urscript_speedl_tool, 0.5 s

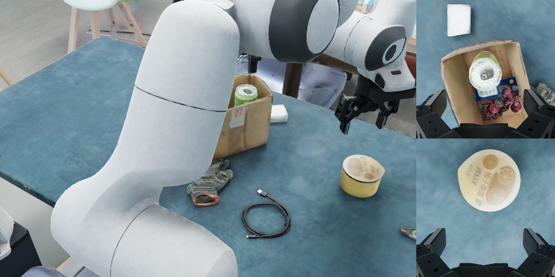R 367 660 838, 0 100 0, -97 0 -23, 85. L 99 560 979, 1 100 0, 16 0 -99, 85. Camera 796, 0 64 77, 100 0 0

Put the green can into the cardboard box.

speedl(in_tool([0.000, 0.000, 0.000, 0.00, 0.00, 0.00]), a=5) # right
rq_move(0) # right
speedl(in_tool([-0.001, 0.000, 0.001, 0.00, 0.00, 0.00]), a=5) # left
rq_move(0) # left
